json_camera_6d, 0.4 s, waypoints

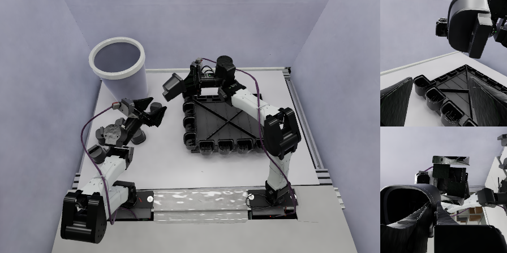R -46 -145 792, -100 4 -1, 1 56 83, 6. L -128 -90 798, 59 -80 9, 74 49 -46, 76. Camera 960, -1 -49 -87
{"right": {"position": [-0.046, -0.145, 0.792], "rotation": [-0.045, -0.830, 0.556, 0.013, 0.556, 0.831], "gripper": 0.006}, "left": {"position": [-0.128, -0.090, 0.798], "rotation": [-0.324, -0.336, -0.884, 0.739, 0.494, -0.459], "gripper": 0.076}}

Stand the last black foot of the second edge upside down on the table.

{"right": {"position": [-0.066, -0.124, 0.820], "rotation": [-0.076, -0.780, 0.622, 0.034, 0.621, 0.783], "gripper": 0.000}, "left": {"position": [-0.113, -0.096, 0.782], "rotation": [-0.357, -0.300, -0.885, 0.664, 0.585, -0.466], "gripper": 0.076}}
